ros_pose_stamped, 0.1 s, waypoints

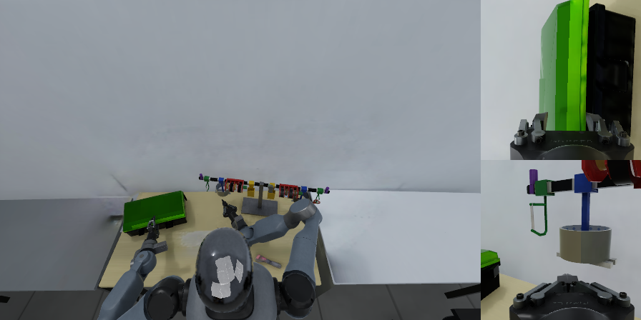R 553 93 141, 85 51 -14, 52 -86 0, 0. L 431 487 130, 89 23 -38, -37 -9 -92, 56. Camera -111 -51 1242, 68 2 -74, 0 -100 -3
right_pose: {position: {x: 0.5532, y: 0.0934, z: 0.1407}, orientation: {x: -0.727, y: -0.202, z: -0.633, w: 0.175}}
right_gripper: {position: 0.0000}
left_pose: {position: {x: 0.4315, y: 0.4869, z: 0.1303}, orientation: {x: -0.656, y: 0.512, z: -0.339, w: 0.439}}
left_gripper: {position: 0.0555}

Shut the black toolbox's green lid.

right_pose: {position: {x: 0.5532, y: 0.0940, z: 0.1403}, orientation: {x: -0.728, y: -0.200, z: -0.631, w: 0.176}}
left_pose: {position: {x: 0.4165, y: 0.4832, z: 0.1236}, orientation: {x: -0.660, y: 0.509, z: -0.338, w: 0.436}}
left_gripper: {position: 0.0557}
